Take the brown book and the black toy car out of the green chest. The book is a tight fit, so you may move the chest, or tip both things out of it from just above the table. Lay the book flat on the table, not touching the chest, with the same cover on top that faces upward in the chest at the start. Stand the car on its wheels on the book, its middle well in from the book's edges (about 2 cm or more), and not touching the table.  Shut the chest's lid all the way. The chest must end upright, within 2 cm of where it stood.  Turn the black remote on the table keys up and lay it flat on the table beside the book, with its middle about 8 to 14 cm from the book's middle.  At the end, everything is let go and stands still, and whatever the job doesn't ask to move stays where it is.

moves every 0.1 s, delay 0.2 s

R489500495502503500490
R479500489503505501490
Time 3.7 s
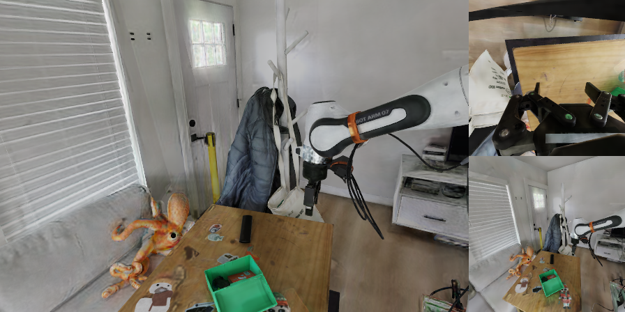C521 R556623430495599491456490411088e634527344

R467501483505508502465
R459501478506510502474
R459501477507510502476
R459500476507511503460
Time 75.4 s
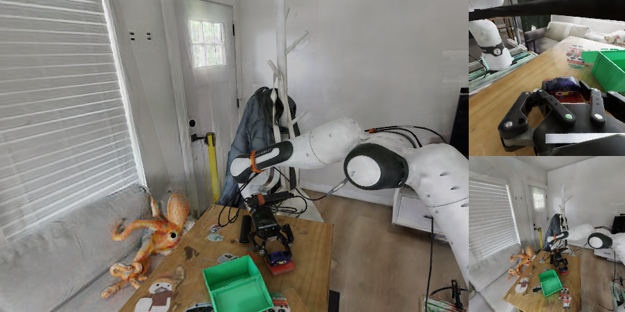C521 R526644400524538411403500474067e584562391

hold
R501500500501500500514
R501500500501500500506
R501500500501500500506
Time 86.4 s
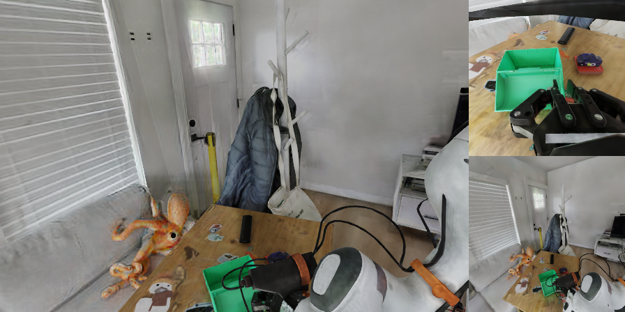C521 R511639373470549581594505533026e620527332

R502504501503499502500
R502502501503499502500
R501500501503499502500
R501498502503499502500
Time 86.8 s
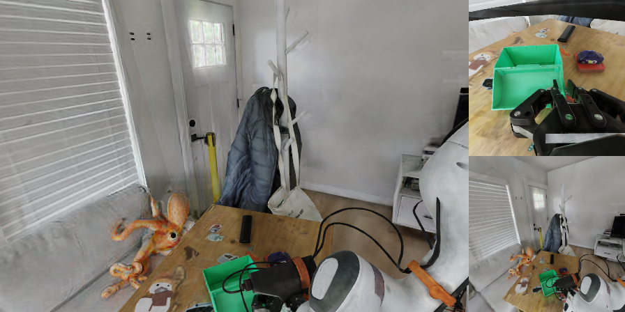C521 R511641373470550581594504532026e618528333

R501498502503499502500
R502499501503499502500
R502500501502500501474
R502500500501500501474
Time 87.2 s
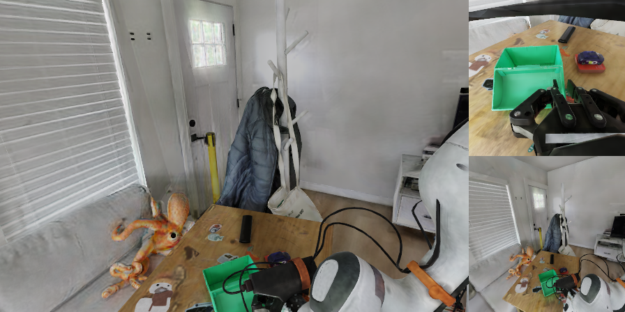C521 R511641373469548582594505533026e618528333

R501500500500500500477
R500500500500500500487
R500500500500500500492
R500500500500500500492
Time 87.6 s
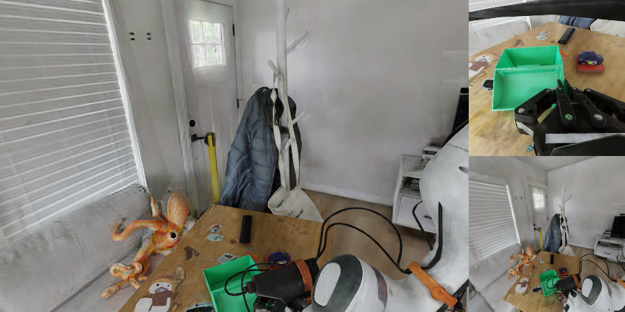C521 R511641373468547583594505533008e618528332

R500500500500500500492
R500500500
R500500500
R500500500
R500500500
R500500500
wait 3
R501499499496500499492
R501498498492500498492
R502497495485500495492
R503495493480500493492
R504493492475499491492
R504492491473499491492
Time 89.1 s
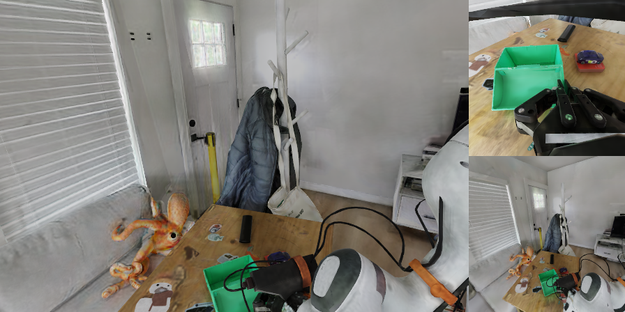C521 R511641373470552580594506532008e621527332

R503491490472498491492
R501490490472498491492
R499489489472497491492
R498488489471497492492
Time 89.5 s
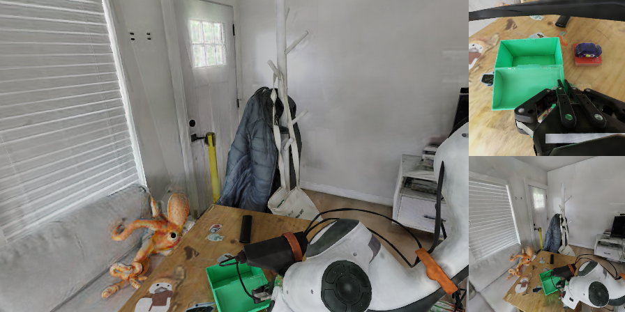C521 R513639372477573565595503530008e628527332

R496488490471496492492
R496487491472496492492
R495487492472496492492
R494486492472497491492
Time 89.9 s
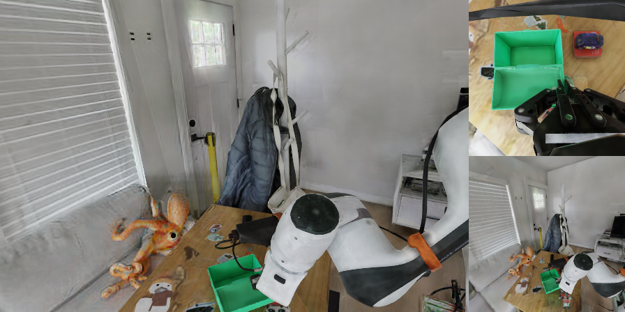C521 R515636371485590542596502529008e631527335

R492486493472497491492
R490487493472496491492
R488487494471496492492
R487488495471496492492
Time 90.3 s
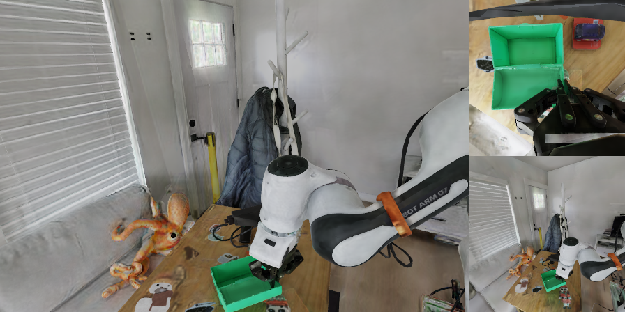C521 R516633371495598518596500528008e630527339

R485487497471496492492
R484487498471496492492
R483487499471497492492
R483487501471497493492
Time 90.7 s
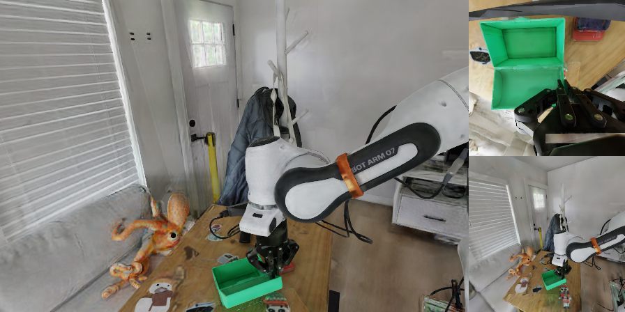C521 R517630371505599491596497528008e622527343

R482487503471497493492
R482487505470497494492
R481488506470497494492
R481488507470497494492
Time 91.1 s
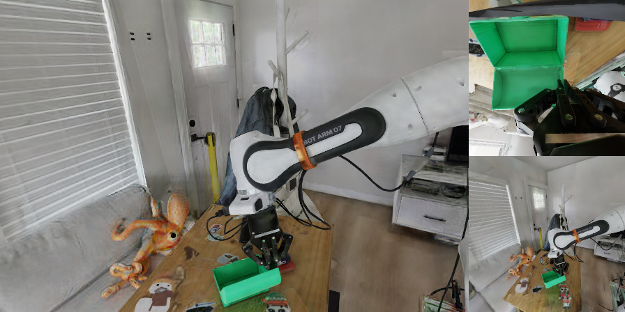C521 R517628371516592465596494529008e610529349

R480489508471497495492
R480490509471497495492
R480490510471497495492
R480491510471497495492
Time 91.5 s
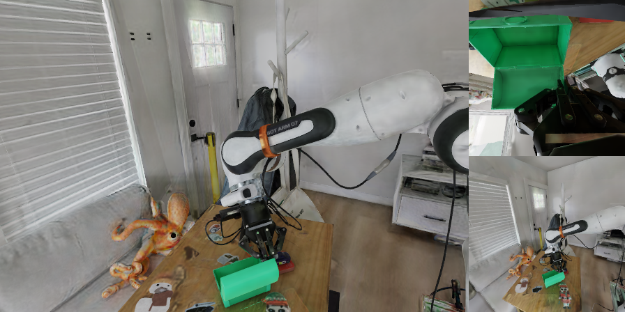C521 R517625372525577442595492530008e595535356

R480492511473497496492
R480493511474497497492
R480495511477497498492
R481496510479497499492
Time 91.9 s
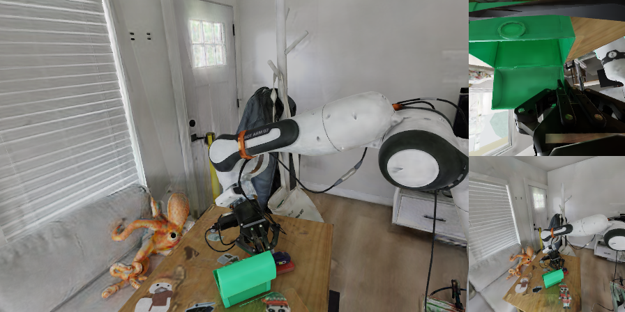C521 R516623374532556424594490532008e582545365

R482499510483498500492
R483501509486498501492
R484501506491499502492
R484502504494499503492
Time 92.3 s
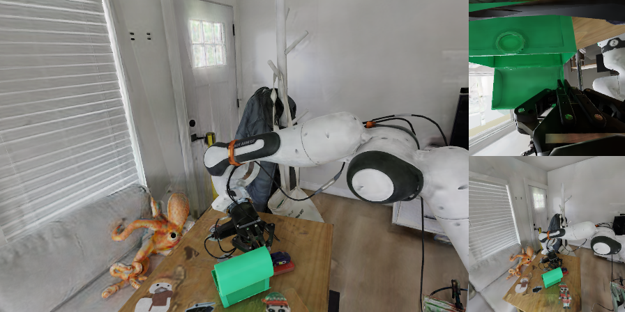C521 R514623377536538415593490534008e575556374

R485503503497499503492
R486503502498499503492
R486502501498500503492
R487502500499500504492
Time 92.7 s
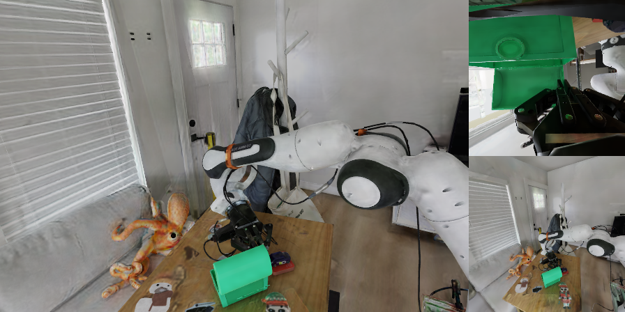C521 R513624378537533413593491536008e572561377

R487502500499500504492
R488502500499501503492
R488502500499501503492
R489501499499501503492
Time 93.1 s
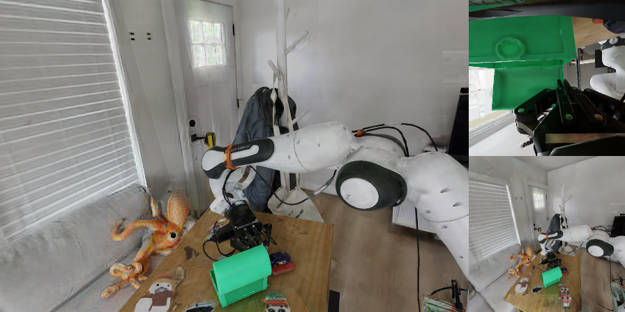C521 R513624378537533413593491536008e572562377

R492500499
R495499500
R498499500
R499498499
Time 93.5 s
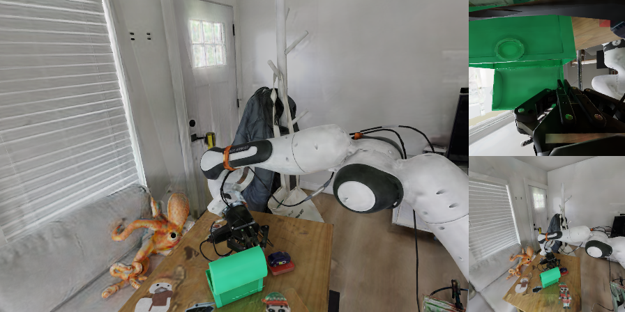C521 R510625378536532412593494536008e571563378

R500498499
R501498499
R501499499
R501499499
R501499499
R501499499
R501499499
R501499499
R501499499
R501499499
R501499499
R501499499
R502499499
R502499499
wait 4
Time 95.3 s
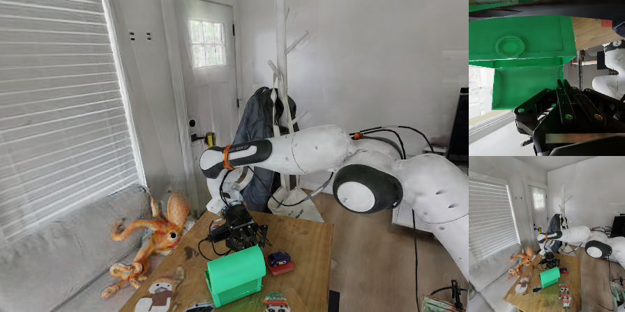C521 R510624378535533413593494536008e571564378

hold
hold
hold
hold
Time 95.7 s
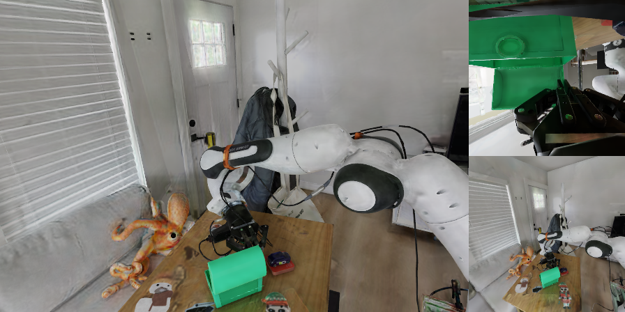C521 R510624378535533412593494536008e571563378

R499501501500499500517
R499501501500499500517
R499501501500499500517
R500501501500499500507
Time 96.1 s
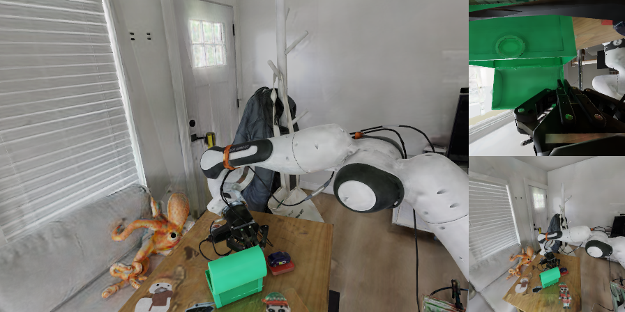C521 R510624378535532412593494536013e571563378

hold
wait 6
R498498507
R496494511
R494489517502500501500
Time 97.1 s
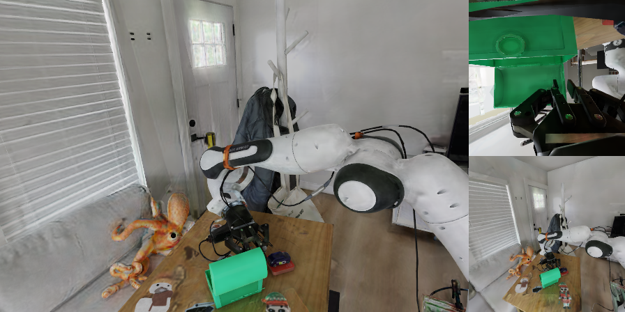C521 R510624378536533412593494536025e571563378

R492484521503500501500
R489480518508500503495
R487477514512500504495
R486477505517499506492
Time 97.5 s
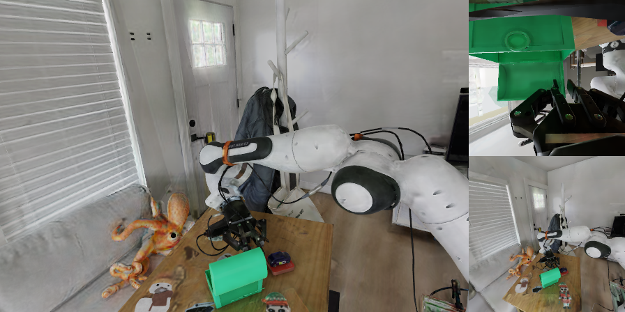C521 R508622381535536414593496536025e570564379

R486477497520499507495
R487480485521500508491
R490482476519500508495
R496489465515501506492
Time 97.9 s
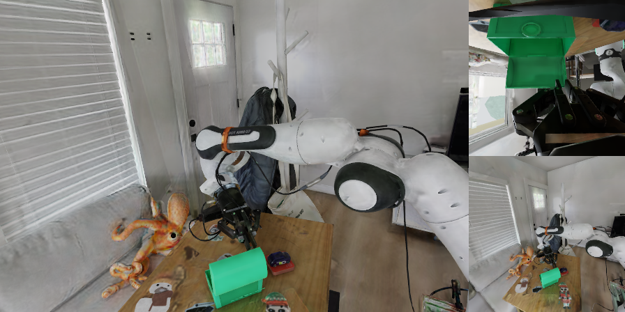C521 R504616384534550420592498538015e572561376

R502496458511502504500
R506502457509503503493
R509506457507503502500
R509508466506504501495
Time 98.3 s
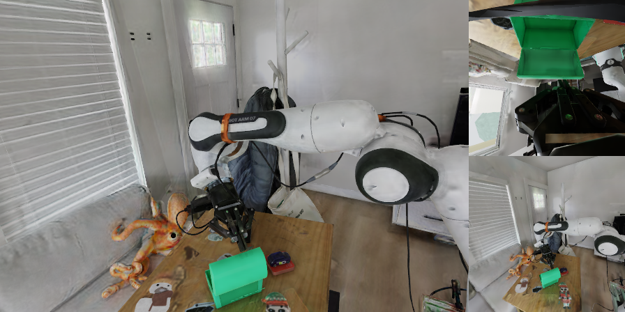C521 R499612375531565431591500541006e576551367

R508509474505504501500
R505509490503504501500
R502508503502504500500
R498508516504504500500
